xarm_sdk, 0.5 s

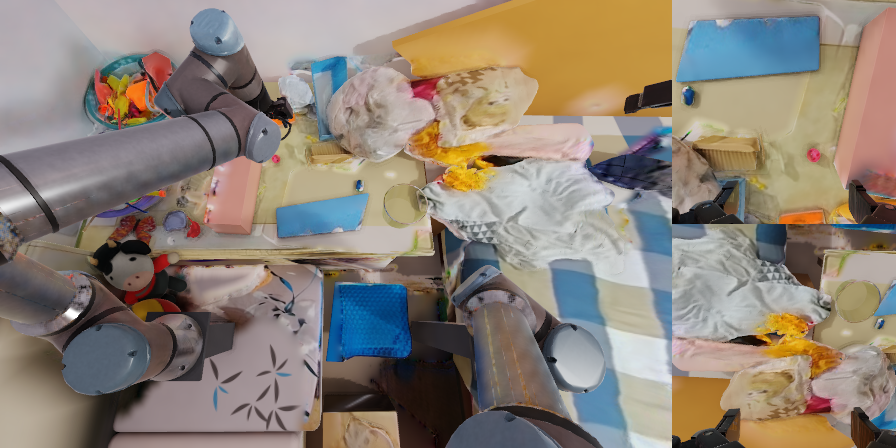R 375 -470 626, 51 0 -86, -3 100 -3, 87. L 570 194 323, 18 -6 -98, -9 99 -8, 88. Camera 73 16 942, 32 -1 -95, 0 -100 1
right.set_servo_cartesian([374.9, -469.7, 626.2, -178.3, 30.4, -177.2])
right.set_gripper_position(848)
left.set_servo_cartesian([570.2, 194.3, 322.7, -175.4, 10.1, -174.0])
left.set_gripper_position(850)

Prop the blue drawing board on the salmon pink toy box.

left.set_servo_cartesian([549.3, 98.1, 132.9, -177.9, 3.2, -171.5])
